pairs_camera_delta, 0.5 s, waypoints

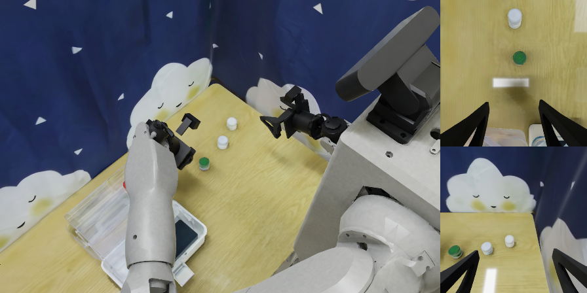R 155 -107 1282, -69 -36 63, 68 -62 39, 89. L -110 23 1257, 26 23 94, 75 57 -35, 60. Camera 1222, 1 -54 -84

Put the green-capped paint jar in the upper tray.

R: position x=+0 y=+0 z=+0 | L: position x=+56 y=+9 z=+86 rotation rx=-0.1 ry=+1.0 rz=+0.5 grip=+1
